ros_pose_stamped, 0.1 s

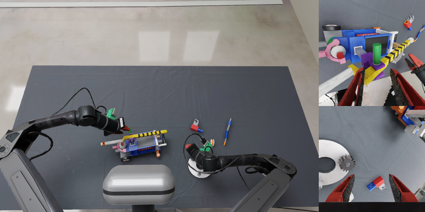R 340 -216 126, 46 15 -88, 66 60 45, 66. L 408 104 260, 4 -51 -86, 18 -84 51, 35. Camera 65 -30 1208, 45 -3 -89, -3 -100 2
right_pose: {position: {x: 0.3404, y: -0.2159, z: 0.1264}, orientation: {x: 0.411, y: 0.877, z: 0.171, w: 0.182}}
right_gripper: {position: 0.0656}
left_pose: {position: {x: 0.4076, y: 0.1044, z: 0.2604}, orientation: {x: 0.959, y: 0.093, z: -0.007, w: 0.268}}
left_gripper: {position: 0.0353}

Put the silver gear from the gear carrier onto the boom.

right_pose: {position: {x: 0.3408, y: -0.2289, z: 0.1168}, orientation: {x: 0.427, y: 0.881, z: 0.131, w: 0.155}}
right_gripper: {position: 0.0659}
left_pose: {position: {x: 0.4076, y: 0.1043, z: 0.2603}, orientation: {x: 0.959, y: 0.093, z: -0.007, w: 0.268}}
left_gripper: {position: 0.0357}
